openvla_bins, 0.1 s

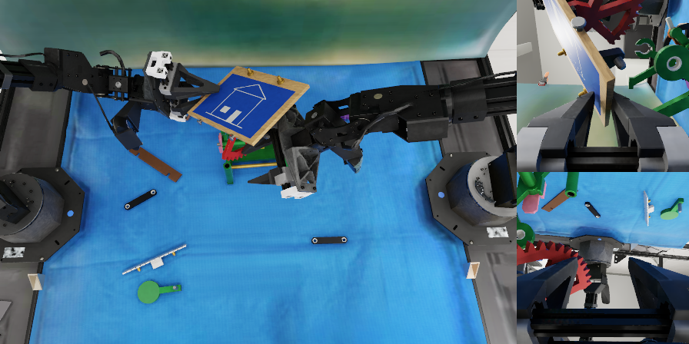R -7 -13 614, -68 34 65, 19 94 -29, 49. L -83 -140 641, 99 14 -10, 4 37 93, 14. Camera 771, 0 -36 -93

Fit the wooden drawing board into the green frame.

132 119 129 128 138 129 190 128 128 128 128 128 128 0
